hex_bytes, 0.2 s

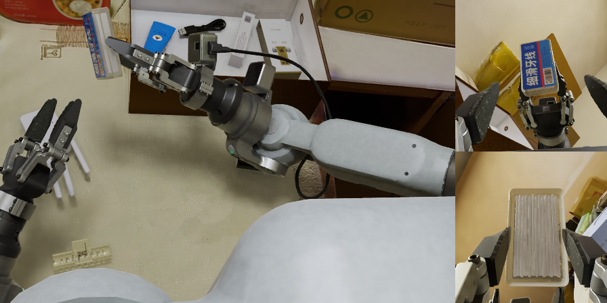R -39 557 485, -91 -40 5, -31 78 55, 51. L -81 586 407, 34 -37 86, 44 -75 -49, 78. Camera 829, 17 84 52, 98 -20 0

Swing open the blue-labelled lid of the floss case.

81A7F483C86581C83C9B97FB80284E7F07FB7C9386
